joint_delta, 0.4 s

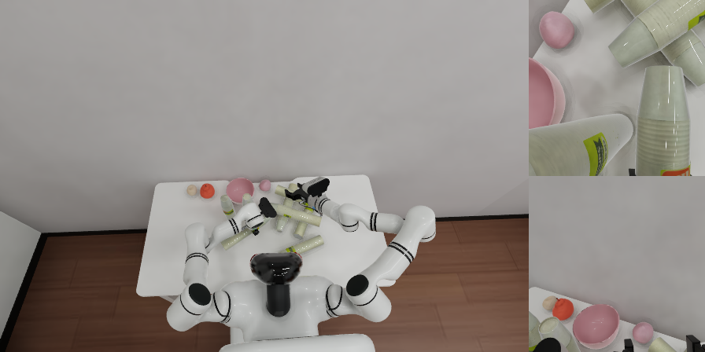R joints 59 51 -153 -117 22 31 92, 463 -101 337, 68 45 -57, 48 -87 -11, 59. L joints -62 -108 131 70 -42 -82 -8, 393 90 108, 26 7 -96, -82 -51 -26, 48. Camera -124 31 1406, 52 -1 -85, -5 -100 -2

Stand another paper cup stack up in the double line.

R500500500500500500500501 L670577534772628552386493
